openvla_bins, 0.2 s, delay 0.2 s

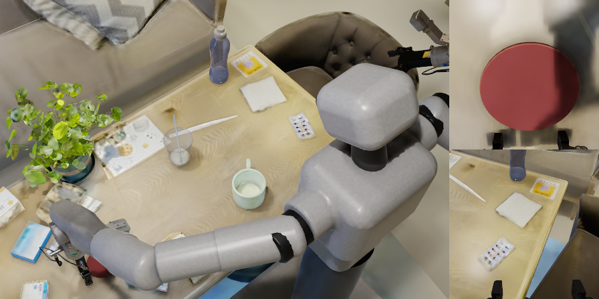R 472 -251 1631, -73 0 69, 46 -74 49, 70. L -398 344 1592, -6 59 80, 55 69 -47, 58. Camera 1521, 0 -56 -83

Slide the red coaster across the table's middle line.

128 128 128 128 128 128 255 133 125 130 128 128 128 208
